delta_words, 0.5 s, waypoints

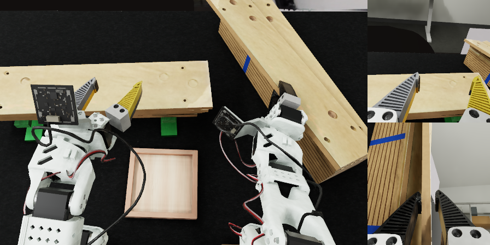R 172 433 269, 21 22 95, 24 -96 16, 8. L -85 363 217, 12 22 97, 99 -7 -11, 48. Camera 573, 3 90 43, 100 -3 0

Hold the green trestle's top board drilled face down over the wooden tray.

R right 7 up 10 away 3 cw 1 close 8 L left 24 down 41 away 9 tipnear 6 cw 11 tipleft 48 open 11
